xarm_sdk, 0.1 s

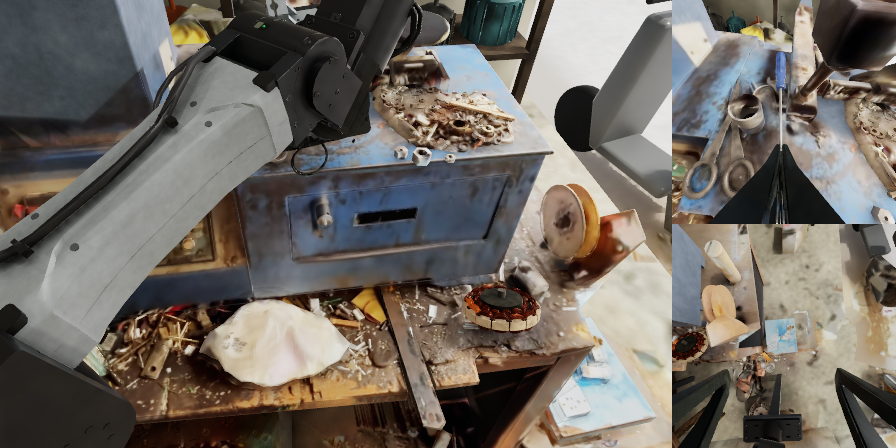R 270 -444 306, 48 -1 -88, -2 -100 0, 98. L 411 142 328, 82 6 -57, 11 -99 7, 3. Camera -61 175 634, 69 -10 -72, -14 -99 1
right.set_servo_cartesian([269.8, -444.4, 306.0, 179.8, -28.8, -0.8])
right.set_gripper_position(849)
left.set_servo_cartesian([410.7, 142.1, 327.7, 173.3, -54.7, 12.0])
left.set_gripper_position(25)

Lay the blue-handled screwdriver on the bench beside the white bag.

right.set_servo_cartesian([269.9, -444.4, 306.2, 179.8, -28.8, -0.8])
right.set_gripper_position(850)
left.set_servo_cartesian([408.0, 148.6, 352.0, 167.7, -57.6, 17.7])
left.set_gripper_position(0)
